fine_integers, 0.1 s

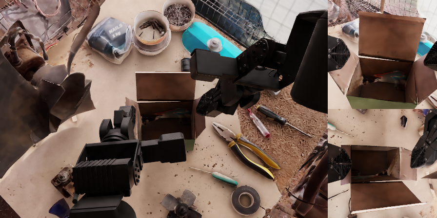R 415 -76 160, 5 40 -91, 99 -15 -1, 2. L 433 88 153, 68 -16 -72, -73 0 -69, 0. Camera 168 54 831, 36 -6 -93, -16 -99 0
41495,-7586,16008,-21436,-18487,-4456,156,43285,8810,15277,-17604,18853,-8776,0

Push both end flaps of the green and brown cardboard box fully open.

42987,-10243,19362,-20926,-19243,-4810,3438,40775,9889,16631,-18346,17355,-10010,0
